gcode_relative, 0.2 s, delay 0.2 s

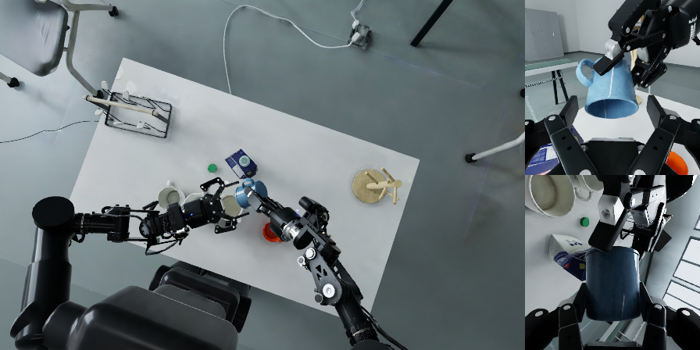R 401 -86 263, 35 72 -60, 4 62 78, 60. L 380 -61 250, 61 -80 1, -80 -61 1, 86. Camera 397 -110 1208, 6 2 -100, 32 -95 0

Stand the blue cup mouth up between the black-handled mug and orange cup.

T1 G91 G1 X0.3 Y-0.4 Z0.3 A0.0 B0.0 C0.0 S44.8
T2 G91 G1 X0.9 Y0.8 Z-0.1 A0.1 B0.0 C0.1 S47.4
